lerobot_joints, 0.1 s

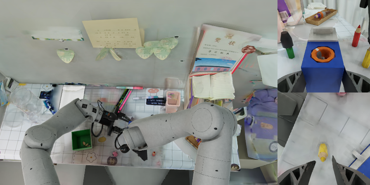R joints 17 -82 -48 -109 61 38 22, 291 -10 76, 0 0 -100, 90 44 0, 29. L joints 24 -59 27 -53 -67 -34 -58, 397 29 61, -18 -89 -43, -98 20 0, 44. Camera 66 -32 1227, 41 2 -91, 4 -100 -1
{"right_j1.pos": 17.2, "right_j2.pos": -82.5, "right_j3.pos": -48.1, "right_j4.pos": -108.9, "right_j5.pos": 60.7, "right_j6.pos": 37.6, "right_j7.pos": 21.7, "right_grip.pos": 36, "left_j1.pos": 24.3, "left_j2.pos": -58.9, "left_j3.pos": 26.7, "left_j4.pos": -52.8, "left_j5.pos": -67.0, "left_j6.pos": -34.3, "left_j7.pos": -58.4, "left_grip.pos": 54}

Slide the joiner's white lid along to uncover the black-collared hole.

{"right_j1.pos": 20.8, "right_j2.pos": -77.0, "right_j3.pos": -47.1, "right_j4.pos": -112.6, "right_j5.pos": 61.8, "right_j6.pos": 36.6, "right_j7.pos": 21.1, "right_grip.pos": 37, "left_j1.pos": 24.3, "left_j2.pos": -58.9, "left_j3.pos": 26.7, "left_j4.pos": -52.8, "left_j5.pos": -67.0, "left_j6.pos": -34.3, "left_j7.pos": -58.4, "left_grip.pos": 36}
